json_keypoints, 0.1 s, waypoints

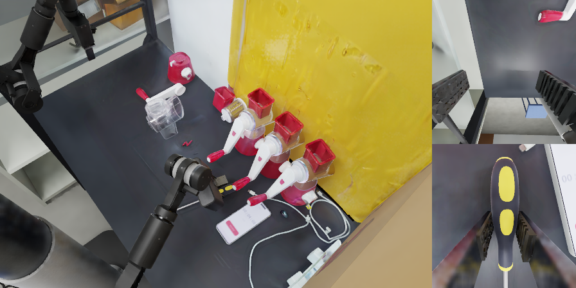R 522 -208 24, 38 -14 -91, -34 -94 0, 26. L 472 433 205, -6 2 -100, -3 -100 -2, 80. Camera 253 -499 947, 35 40 -85, 75 -66 1
{"right": {"points": [476.4, -191.4, 133.4, 530.2, -186.7, 23.8, 514.4, -229.8, 23.9]}, "left": {"points": [478.6, 430.7, 324.4, 470.6, 383.3, 203.7, 473.2, 483.3, 205.7]}}

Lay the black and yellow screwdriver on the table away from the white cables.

{"right": {"points": [449.2, -165.2, 158.6, 498.4, -172.1, 48.9, 491.7, -190.9, 48.9]}, "left": {"points": [479.1, 430.6, 324.6, 471.3, 383.1, 203.9, 473.9, 483.0, 205.8]}}
